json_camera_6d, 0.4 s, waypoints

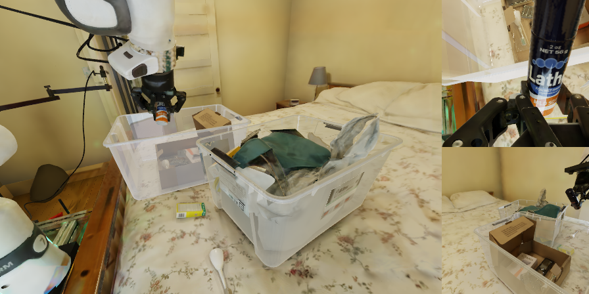R -175 -91 529, -19 58 80, 98 4 20, 34. Camera 431, -8 -89 -45
{"arm": {"position": [-0.175, -0.091, 0.529], "rotation": [-0.081, -0.817, 0.571, 0.979, 0.043, 0.201], "gripper": 0.034}}

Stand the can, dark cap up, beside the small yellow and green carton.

{"arm": {"position": [-0.154, 0.043, 0.478], "rotation": [-0.013, -0.968, 0.249, 0.998, 0.004, 0.066], "gripper": 0.000}}
